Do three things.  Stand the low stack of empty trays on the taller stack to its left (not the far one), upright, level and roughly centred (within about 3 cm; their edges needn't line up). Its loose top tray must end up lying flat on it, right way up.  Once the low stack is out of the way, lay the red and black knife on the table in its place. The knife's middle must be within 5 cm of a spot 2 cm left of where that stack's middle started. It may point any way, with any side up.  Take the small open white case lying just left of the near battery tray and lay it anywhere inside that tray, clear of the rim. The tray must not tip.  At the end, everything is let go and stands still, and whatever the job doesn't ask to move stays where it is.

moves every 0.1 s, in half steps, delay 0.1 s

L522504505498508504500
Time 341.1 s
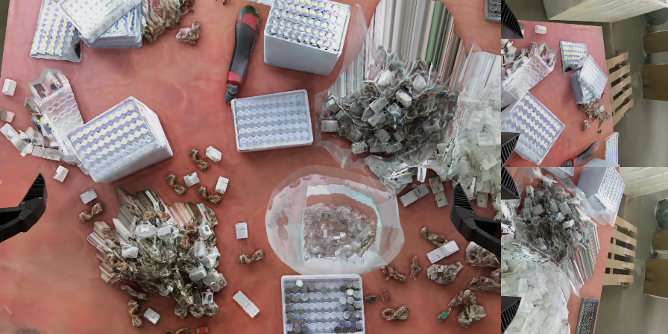C580 R584699284482559579597500522094e568652156 L417698287524557578596499472095e424652158

L545510511498516506500
L581514521497526510500e441496525
L604520526495534512500e428498544
L622522529493542514500
L624524531493542516500
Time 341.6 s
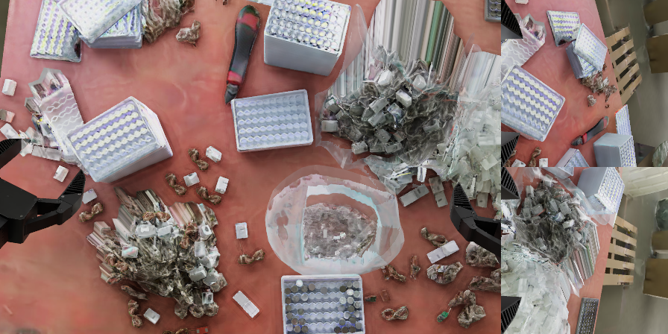C580 R584699284482559579597500522094e568652156 L434701291534562571588506453095e415652165

L626520533493542516500
L626520533493542516500
L626520535495542516500
L624522535495540516500
L622530533495540516500
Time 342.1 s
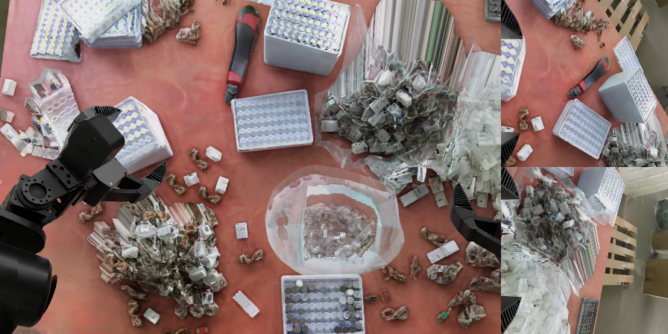C580 R584699284482559579597500522094e568652156 L465708299546573551564513424095e409655190

L618536533495542516500
L612550532493542516500
L604556532495542516500
L582560525495538516500
L561558518495534516500
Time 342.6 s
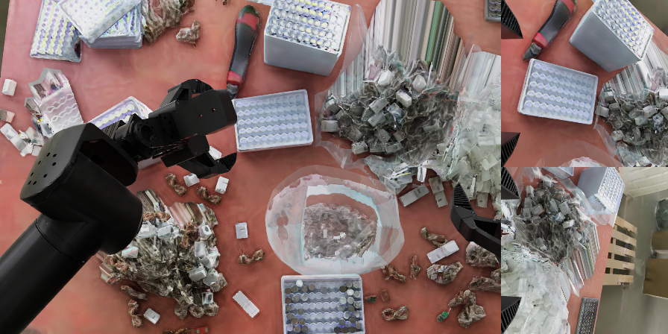C580 R584699284482559579597500522094e568652156 L494719306550582529530515406095e418654217

L537546514497522512500
L525534511498514508500
L510518505498508504500
L502504502
hold
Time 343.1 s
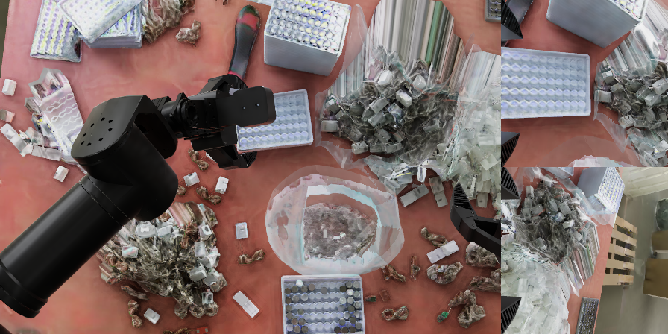C580 R584699284482559579597500522094e568652156 L502728308548586519514514402095e426652229

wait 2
L502506502
L504510504
L506510502
L508510502
L508512504
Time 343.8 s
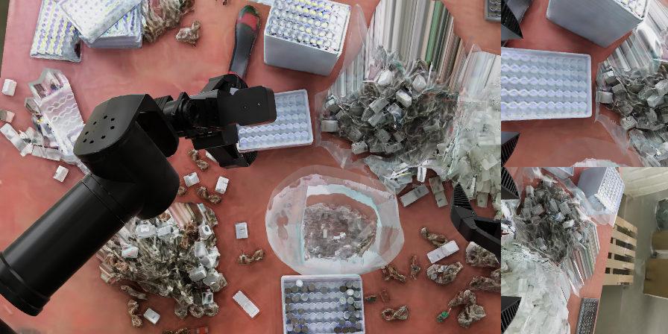C580 R584699284482559579597500522094e568652156 L502730308548586519513514402095e427652229

L506510504
L506508504
L508510504e501492512
L508510502e501492514
L500510502
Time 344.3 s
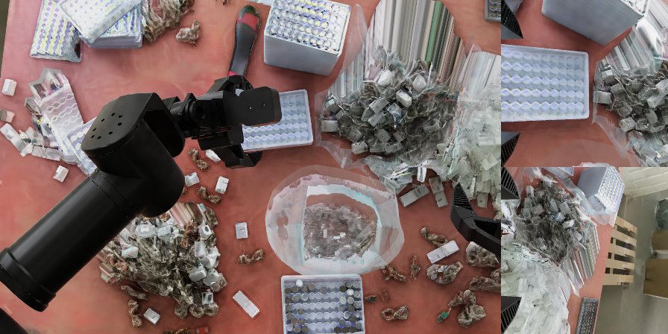C580 R584699284482559579597500522094e568652156 L504732309548586519514514402095e429651231

L498514502
L500514500
L502514500
L502514500
L502514502
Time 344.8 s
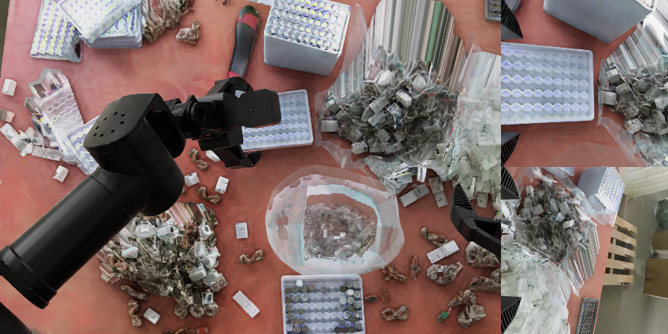C580 R584699284482559579597500522094e568652156 L504736309548586519513514402095e430651232

L500510506
L501508510e503490516
L501506510e499490516
L497508510
L496512508
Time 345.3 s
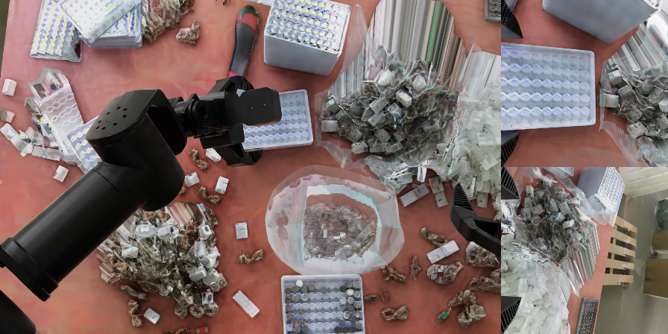C580 R584699284482559579597500522094e568652156 L504738311548586519513514402095e431650234

L500514506
L502512506
L500508502
L500508500488500499500
L502512496478500495500
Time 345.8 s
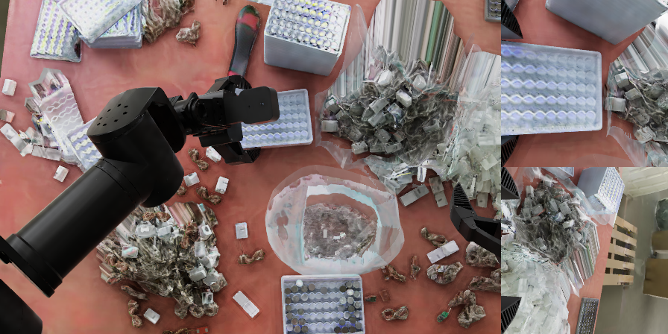C580 R584699284482559579597500522094e568652156 L504741311548586517513512402095e433649236

L500510502478500497500
L496506504488498499475e522480529
L498500506498498500475e505488514
L496502502500502502478
L498502500500500502478
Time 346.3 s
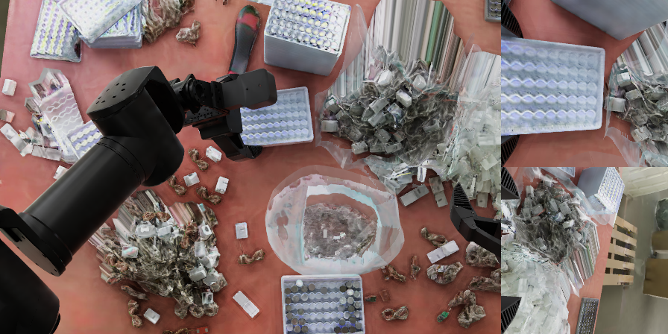C580 R584699284482559579597500522094e568652156 L504742311550586507513500401092e438645241

L498502500500500502478
hold
hold
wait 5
L498486498
L498470500
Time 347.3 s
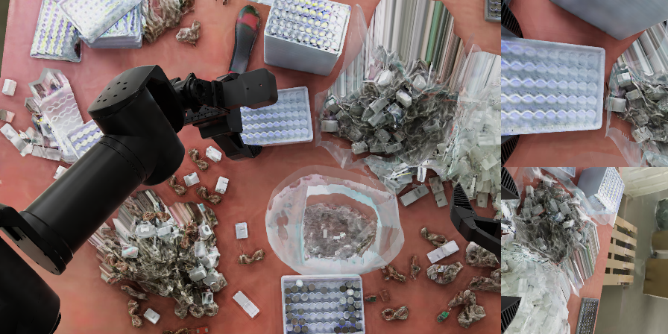C580 R584699284482559579597500522094e568652156 L503742311549587506513500401092e436645241

L498438500502498498490
L498412500502496496490
L474400494502488496490
L453398489504480496490
L425424480504476496490
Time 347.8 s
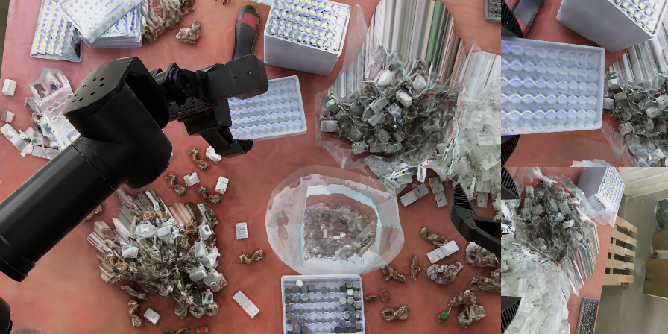C580 R584699284482559579597500522094e568652156 L497725310548587510520500402092e423645237

L412448475504474496490
L394478470504474498490
L394490470504476498490
L388498468502476498490
L390496470502476498490
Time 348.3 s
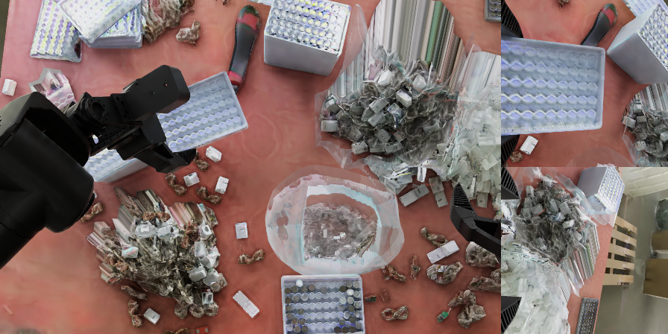C580 R584699284482559579597500522094e568652156 L472717304545586523542502409092e403646221

L390496472502476498490
L390496472504476498490
L405504478504478500490
L419512479502482500490
L455522487500492498490
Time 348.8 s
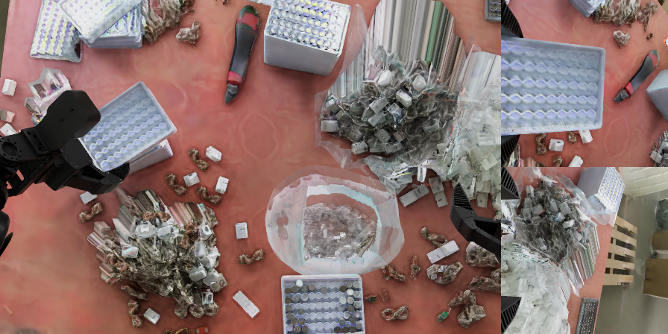C580 R584699284482559579597500522094e568652156 L445718297540585533560504420092e391643204

L474532496
L494528498
L502520498
L504508502
hold
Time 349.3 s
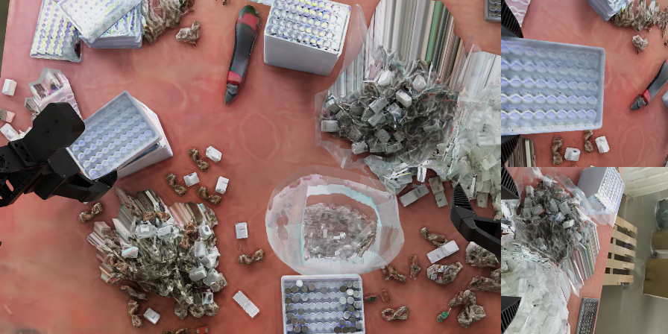C580 R584699284482559579597500522094e568652156 L440725296539585534561503421092e390643201

hold
hold
L502498502502498500514
hold
hold
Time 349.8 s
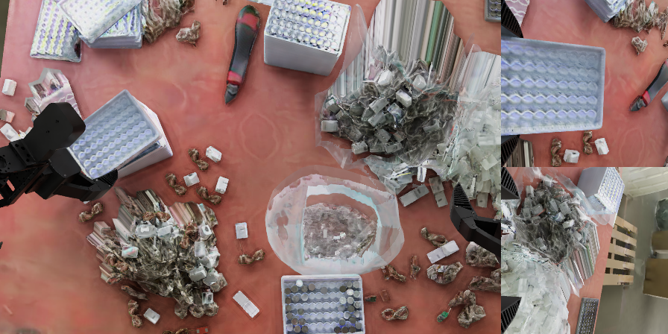C580 R584699284482559579597500522094e568652156 L440725296539585535562504422093e391643200

hold
hold
hold
L492486492
L483476487
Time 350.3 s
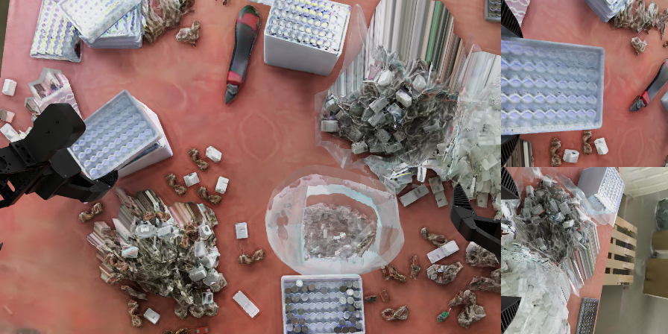C580 R584699284482559579597500522094e568652156 L441724296539585535562504422093e390642200

L477460487
L483450487
L506428506500498500500
L527414520500496500500
L567436552506484496492
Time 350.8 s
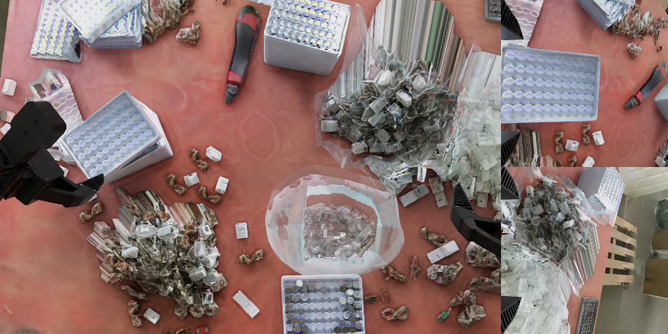C580 R584699284482559579597500522094e568652156 L439712293538586534563503423093e388640199

L594472573510472493492
L614496569508470492486
L609498574506468494490
L608502572506468494487
L606504572506468494491
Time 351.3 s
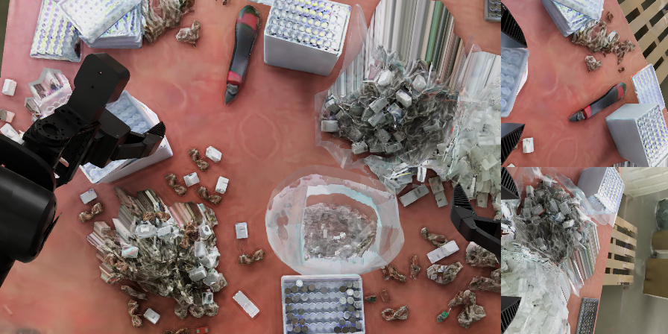C580 R584699284482559579597500522094e568652156 L461708310530582549581504442080e412654209

L602524568506468494487
L598536568506466492490
L586560559504466492486
L576572558504466494490e555484545
L553576543502472496489
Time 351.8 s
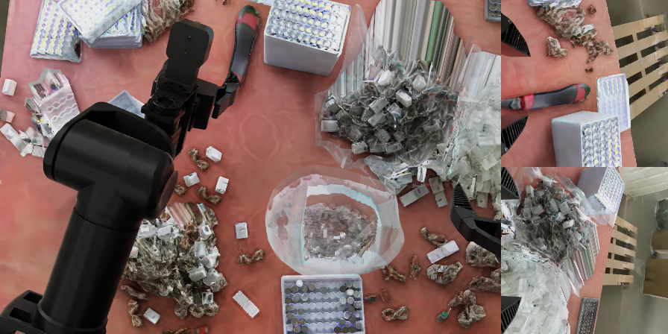C580 R584699284482559579597500522094e568652156 L486716328518577561595501470062e444659217

L532568536502478500493
L523552523502486500494
L517536517502492500500
L507518512
L500506506
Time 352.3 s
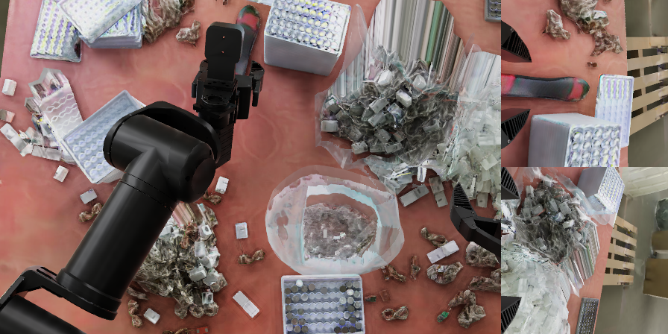C580 R584699284482559579597500522094e568652156 L494730334510575565599499486053e447655226

L500498504
hold
hold
hold
hold
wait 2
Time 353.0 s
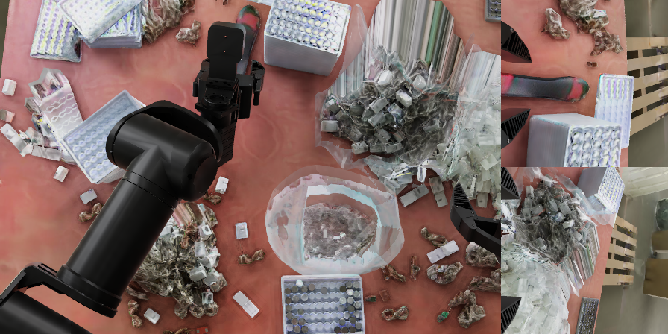C580 R584699284482559579597500522094e568652156 L494730335510575565599500486052e447653229

hold
L502514506500504500500
L505528514500506500500
L503536518500508502500
L503536520500510502500
L501528512500506502500
L496518504
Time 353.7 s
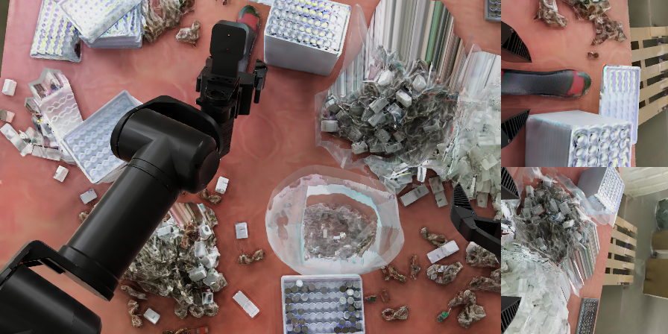C580 R584699284482559579597500522094e568652156 L495737339514575565598499480052e448650234

L498510500498502502460
L500504500498502500460
L500498502500500500465
L500500498500500500478
L500502498500500500478
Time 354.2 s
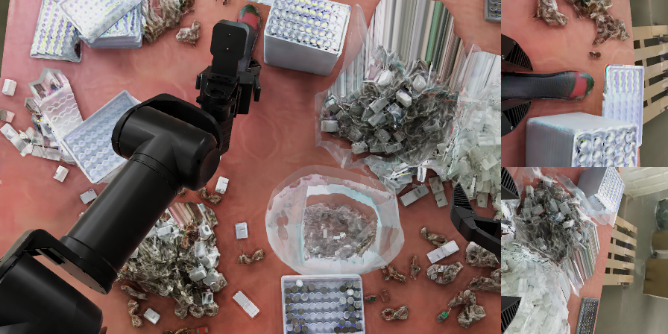C580 R584699284482559579597500522094e568652156 L495738339514575564598500479032e448649236

L500502498500500500478
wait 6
L498482492
L495464484
L491452452
L493452418
L504474390e427534420
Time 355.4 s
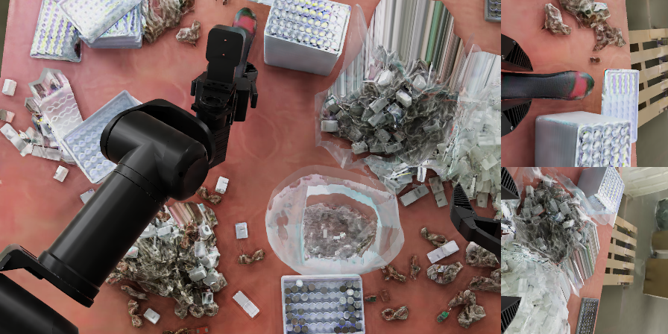C580 R584699284482559579597500522094e568652156 L493732332513576564598501480032e441653229

L517490381e443528421
L542508397
L567516418
L551526455
L527540478
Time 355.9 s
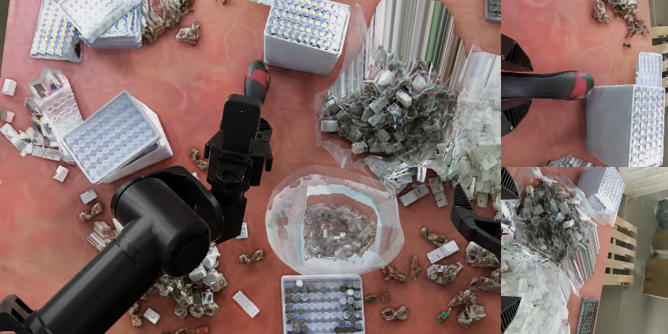C580 R584699284482559579597500522094e568652156 L501731308513575564598500480032e434659214

L502538494
L502526496e497496516
L500512500e491494517
L496502506
L498498506
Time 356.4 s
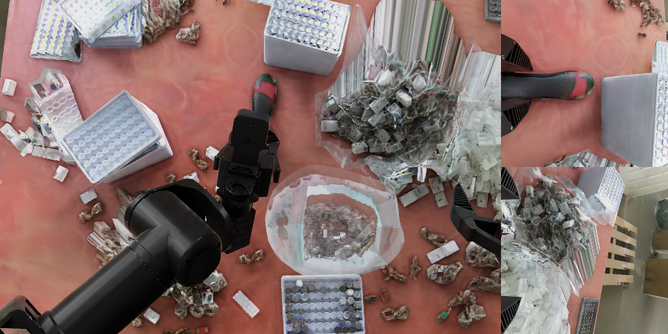C580 R584699284482559579597500522094e568652156 L503738306514576564598500479032e435659215

L498498504
hold
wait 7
L500500500500500500514
L500500500500500500514
L500500500500500500512
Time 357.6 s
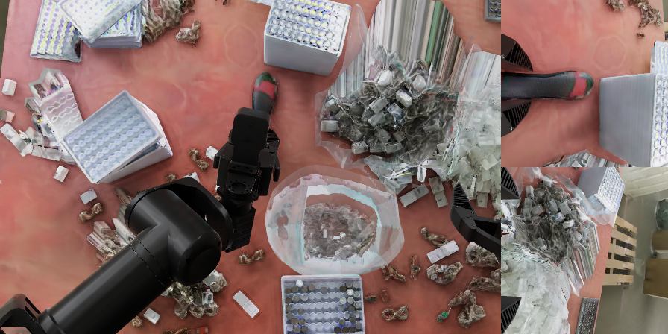C580 R584699284482559579597500522094e568652156 L503738307514575564598500479036e435659215

L500500500500500500506
hold
hold
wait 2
L500482500
L500464500
